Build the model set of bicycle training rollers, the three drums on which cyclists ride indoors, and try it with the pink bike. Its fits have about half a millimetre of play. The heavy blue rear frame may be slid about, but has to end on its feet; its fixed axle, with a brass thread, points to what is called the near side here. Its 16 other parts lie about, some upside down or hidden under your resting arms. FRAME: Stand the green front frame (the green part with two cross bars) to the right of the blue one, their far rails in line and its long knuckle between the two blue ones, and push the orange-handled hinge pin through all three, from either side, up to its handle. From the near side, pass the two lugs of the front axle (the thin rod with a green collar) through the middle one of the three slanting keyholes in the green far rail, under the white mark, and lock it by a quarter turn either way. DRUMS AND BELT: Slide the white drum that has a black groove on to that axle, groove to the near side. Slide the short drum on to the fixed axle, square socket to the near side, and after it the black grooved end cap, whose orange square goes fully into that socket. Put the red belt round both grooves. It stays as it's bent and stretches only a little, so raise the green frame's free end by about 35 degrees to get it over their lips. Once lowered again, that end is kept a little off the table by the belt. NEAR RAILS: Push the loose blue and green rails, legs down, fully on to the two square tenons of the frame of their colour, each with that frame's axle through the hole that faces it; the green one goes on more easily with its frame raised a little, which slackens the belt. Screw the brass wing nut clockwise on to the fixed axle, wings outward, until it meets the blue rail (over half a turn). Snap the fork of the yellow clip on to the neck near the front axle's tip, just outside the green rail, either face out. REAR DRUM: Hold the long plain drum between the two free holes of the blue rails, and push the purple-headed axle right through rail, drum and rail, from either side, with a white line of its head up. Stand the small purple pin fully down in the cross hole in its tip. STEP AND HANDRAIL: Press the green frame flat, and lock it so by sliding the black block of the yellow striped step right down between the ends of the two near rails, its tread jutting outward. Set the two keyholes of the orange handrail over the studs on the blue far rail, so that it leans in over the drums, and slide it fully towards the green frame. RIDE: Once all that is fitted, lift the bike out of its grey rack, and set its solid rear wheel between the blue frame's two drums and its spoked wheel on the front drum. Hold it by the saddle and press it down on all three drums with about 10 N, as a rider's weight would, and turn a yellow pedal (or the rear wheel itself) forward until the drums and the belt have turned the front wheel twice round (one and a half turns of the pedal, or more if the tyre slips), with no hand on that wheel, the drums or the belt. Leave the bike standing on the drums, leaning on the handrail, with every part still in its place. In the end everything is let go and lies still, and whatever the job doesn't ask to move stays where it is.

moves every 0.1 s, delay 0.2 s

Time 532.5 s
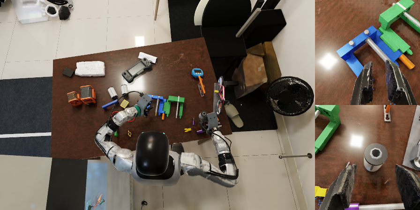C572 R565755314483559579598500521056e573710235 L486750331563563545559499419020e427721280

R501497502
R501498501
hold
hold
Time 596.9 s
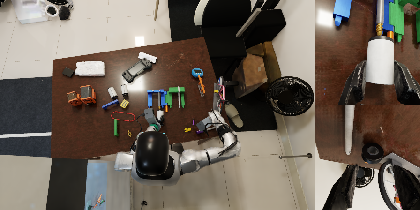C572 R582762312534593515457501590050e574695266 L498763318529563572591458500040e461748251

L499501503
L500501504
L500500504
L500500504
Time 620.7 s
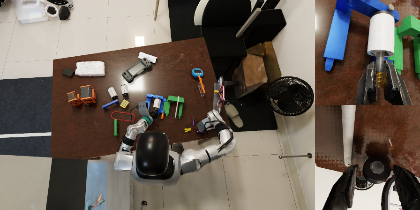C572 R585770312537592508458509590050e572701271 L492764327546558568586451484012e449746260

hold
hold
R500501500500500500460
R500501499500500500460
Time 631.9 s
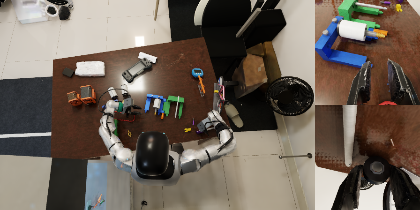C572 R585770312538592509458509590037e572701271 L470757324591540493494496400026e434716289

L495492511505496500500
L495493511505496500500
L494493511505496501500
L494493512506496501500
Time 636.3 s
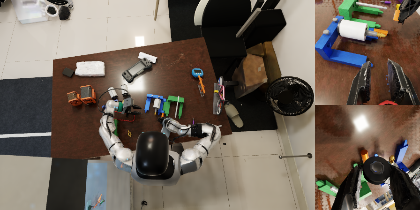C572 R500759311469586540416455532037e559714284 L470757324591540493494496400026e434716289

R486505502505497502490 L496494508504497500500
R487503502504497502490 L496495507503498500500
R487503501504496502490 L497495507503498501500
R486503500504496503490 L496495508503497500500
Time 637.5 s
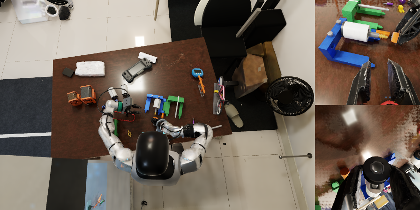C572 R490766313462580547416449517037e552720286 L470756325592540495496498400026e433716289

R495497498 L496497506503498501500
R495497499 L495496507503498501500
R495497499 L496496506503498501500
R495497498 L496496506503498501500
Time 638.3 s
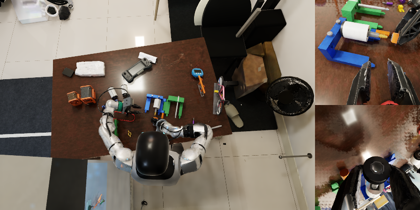C572 R490766313462580547416449518037e552720286 L469757325591540495495497400026e433716289

R495496498 L497496506503499501500
R495496498 L495496507503498501500
R494496498 L495495507503497500500
R495496498 L496495506503497500500
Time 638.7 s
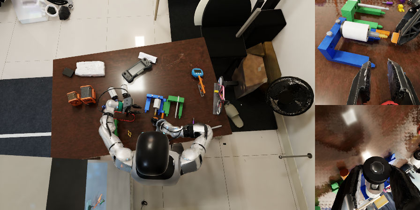C572 R490766313462580547416449518037e552720286 L470757325591540495495498400026e434716289

R495496498 L496495507503497500500
R494496498 L497496506503498500500
R494496498 L497496507503498501500
R495496498 L496496507503498501500
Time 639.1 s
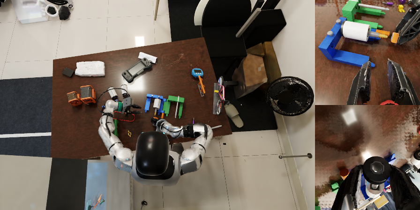C572 R490766313462580547416449518037e552720286 L469757325592540495496498400026e433716289

R495496498 L496496506503498500500
R495496499 L496495506504498500500
R495496500 L497495507504498500500
R495496501 L497495507503498500500
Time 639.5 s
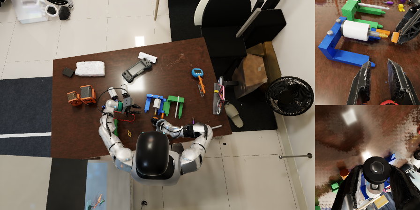C572 R490766313462580547416449518037e552720286 L469757325591540495496497400026e433716289

R495496502502498502490 L497495507503498500500
R496496503502498502490 L496495507503497500500
R496495504502499502490 L497495507503497500500
R496496503 L497495506503498500500
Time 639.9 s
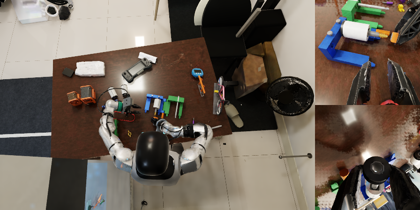C572 R490766313461579547416449517037e552720286 L469757325591540495495498400026e434716289

R495495503 L496496506503498501500
R494494502502498502490 L496496507503498501500
R494494501 L496496507503498501500
R494494501 L496496507503498501500
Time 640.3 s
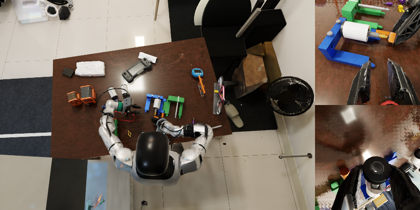C572 R490766314462579548416449517037e552720286 L470757325592540495495498400026e433716289

R495495501 L496495506503498501500
R495495501 L497495506503498500500
R495495500 L498496505503498500500
R494495500 L498497504
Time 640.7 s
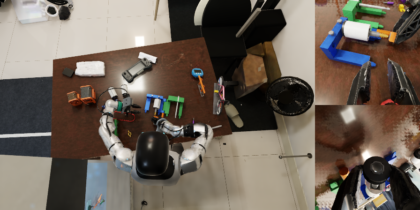C572 R490766314461579548416449516037e552720286 L469756325591540496496498400026e433716289

R494495500 L498497504
R495495500 L498498503
R494495500 L498498503
R494495500 L498498504
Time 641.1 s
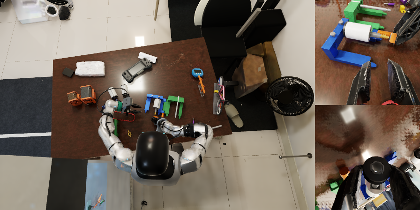C572 R490766314461579548416449516037e553720286 L469756325592540497497499400026e433716289

R494495500 L498498503
R494494499 L497498504
R494494499 L497498503
R495495499 L497498504
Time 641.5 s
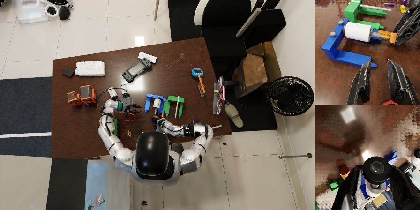C572 R490766315461578548416448516037e553720286 L469756326592540497497499400026e433716289

R495496500 L497498503
R495496500 L497498503
R496496500 L498498503
R496496500 L498498503
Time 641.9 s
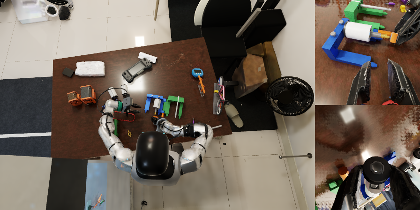C572 R490766315461578548416448516037e552720286 L469756326592540497497499400026e433716289

R495496500 L498498503
R496496500 L497498503
R496496500 L497498503
R496496500 L498498503
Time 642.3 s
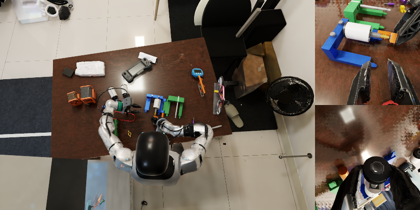C572 R490766315461578548416448516037e552720286 L469756326592540497497499400026e433716289

R496496500 L498498503
R496496500 L498498503
R496497499 L499498502
R497498499 L499498502
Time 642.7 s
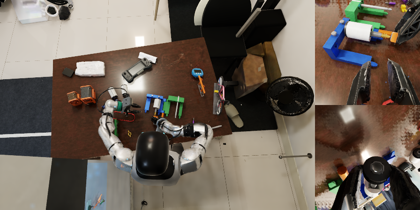C572 R490766315461578549416448515037e552720286 L469756326591540497497499400026e433716289

R498499499 L499498502
L499498503
L499498503
L499498503
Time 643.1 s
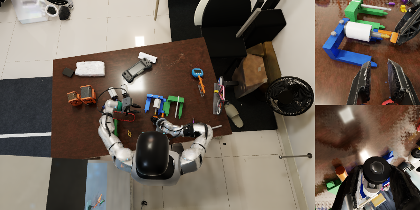C572 R489765315460578549416448515037e552720287 L469756326592540497497499400026e433716289

L499498503
L499498503
L499498503
L499498502
R500499501499501500490 L499498502
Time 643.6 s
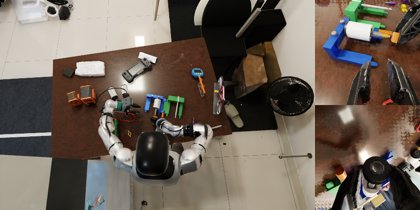C572 R489765314460578548416447515037e552720287 L469756326591540497497499400026e433716289

R500499502 L500498502
R499499502 L499498502
R500500503 L499498503
R501500503 L498498503
R501501504 L498498503
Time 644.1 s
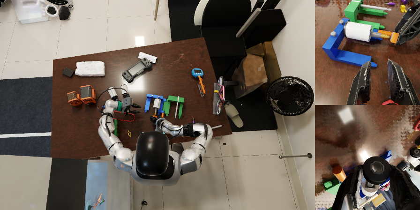C572 R488764315459578548417447515037e552719287 L469756326592540497497499400026e433716289

R501500504 L499498503
R502501504 L499498502
R501500503 L499498502
R502501503 L499498502
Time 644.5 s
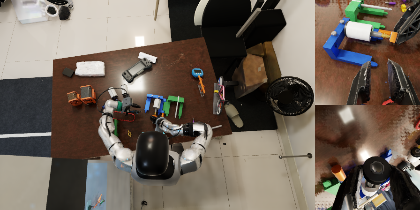C572 R488764316460578548417447516037e552719287 L469756326592540497497499400026e433716289

R502501502 L499498502
R502501502 L499498503
R502501502 L499498502
R502501502 L499498503
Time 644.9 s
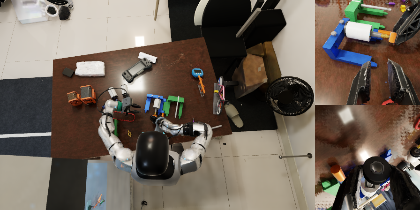C572 R488764316459578548417447515037e552719287 L469756326592540497497499400026e433716289

R502501502 L499498503
R502500501 L499498503
R501500501 L499498503
L499498503
L499498502
L499498502
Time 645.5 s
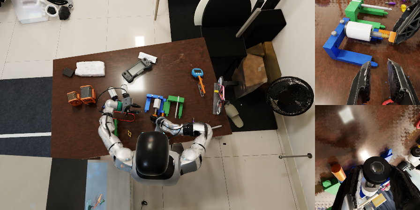C572 R489765316460578548417447516037e552719287 L469756326591540497497499400026e433716289

L499498502
L499498502
L499498503
L499498503
R501501500 L498498503
L498498503
R501501500 L499498503
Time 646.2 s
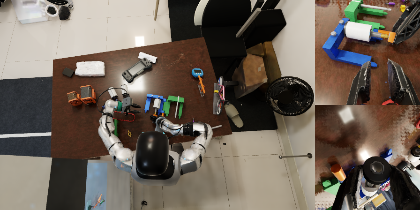C572 R489765316460578548417447516037e552719287 L469756326592540497497499400026e433716289

R502502500 L500498502
R502502501 L500498502
R502502501 L499498502
R501502501 L498498503
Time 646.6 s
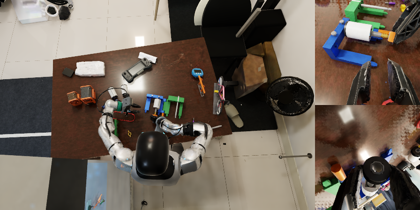C572 R489765316460578549417447515037e552719287 L469756326592540497497499400026e433716289

R501501501 L498498503
R501501502 L499498503
R501500503 L499498503
R501500503 L499498502
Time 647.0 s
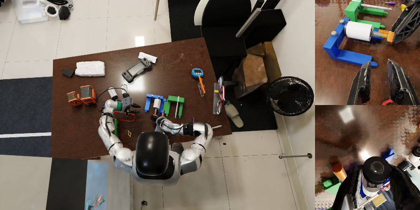C572 R489765317460578548416447516037e552719287 L469756326591540497497499400026e433716289

R501500503 L499498503
R501500504 L500498502
R501500504 L499498503
R501500504 L499498502
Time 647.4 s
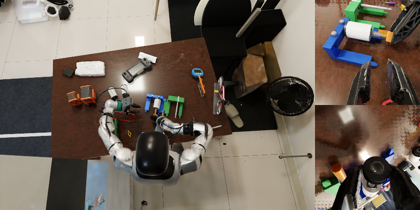C572 R489765318460578548416447515037e552719287 L469756326591540497497499400026e433716289

R501500504 L499498503
R501500503 L499498503
L499498502
L499498503
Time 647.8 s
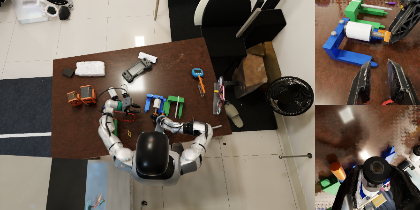C572 R489765319460578548416447516037e552718288 L469756326592540497497499400026e433716289

L499498502
L499498503
L499498503
L499498503
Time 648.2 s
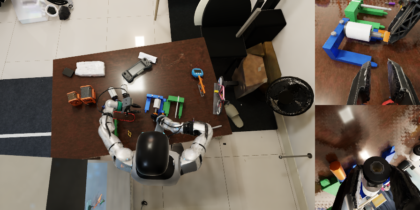C572 R489765319460578548417447515037e552718288 L469756326592540497497499400026e433716289

L499498503
L499498503
L499498502
L499498502
L499498502
L499498503
L499498503
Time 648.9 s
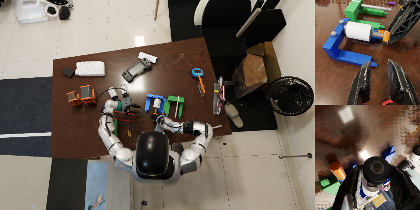C572 R489765319460578548417447515037e552718288 L469756326592540497497499400026e433716289

R501500501 L499498503
R501500503 L499498503
R502500504 L499498502
R502499504 L499498502
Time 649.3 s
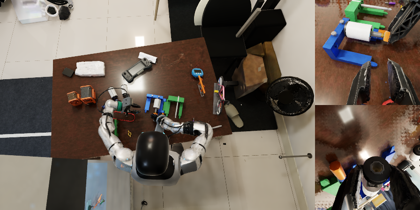C572 R489765319460578548417447515037e552718288 L469756326592540497497499400026e433716289

R502499504501500500490 L499498502
R502500505 L499498503
R502500506 L498498503
R502500506 L498498503
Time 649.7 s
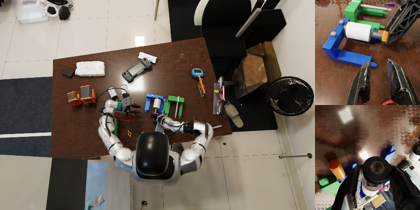C572 R490765320459577548417447515037e552718288 L469756326592540497497499400026e433716289

R502500507 L499498503
R503500508 L499498502
R503500509 L499498502
R503500509 L499498502
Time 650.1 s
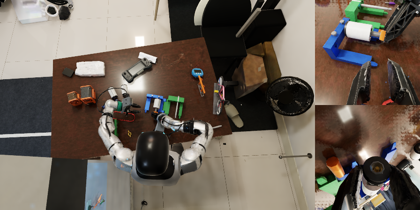C572 R490765322459577548417447514037e552717288 L469756326591540497497499400026e433716289

R503500509 L499498502
R503500509 L499498503
R503500507 L499498503
R502500504 L498498503
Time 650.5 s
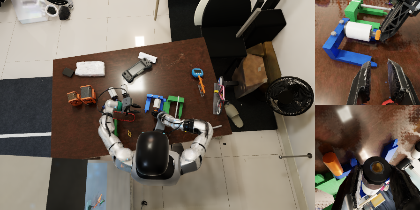C572 R490765324459577548417447514037e552716289 L469756326592540497497499400026e433716289

R502500502 L499498503
R502500502 L499498503
R502500502 L499498503
R502500502 L499498502
R502500502 L499498502
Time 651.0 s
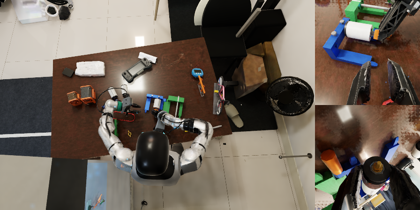C572 R490765325459577548417446514037e552716289 L469756326591540497497500400026e433716289

R502500502 L499498502
R502500502 L499498503
R501499502 L499498503
L499498503
